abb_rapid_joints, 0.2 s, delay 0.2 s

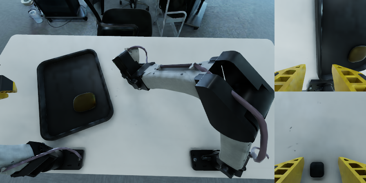R joints 48 125 80 -6 29 32, 409 25 36, 72 8 -69, 10 -99 -1, 54. L joints 44 97 80 -80 15 25, 228 473 143, 10 -26 -96, 34 -90 27, 40. Camera 60 0 548, 39 0 -92, 0 -100 0
T_ROB_R: MoveAbsJ [47.9,125.2,79.7,-6.4,28.9,31.9], vmax, fine, tool0;
T_ROB_R: g_MoveTo 54.3;
T_ROB_L: MoveAbsJ [44.1,97.0,80.4,-80.1,14.8,24.7], vmax, fine, tool0;
T_ROB_L: g_MoveTo 40.1;

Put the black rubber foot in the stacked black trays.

T_ROB_R: MoveAbsJ [48.9,127.8,79.5,-5.1,29.2,32.9], vmax, fine, tool0;
T_ROB_R: g_MoveTo 55.0;
T_ROB_L: g_MoveTo 40.9;
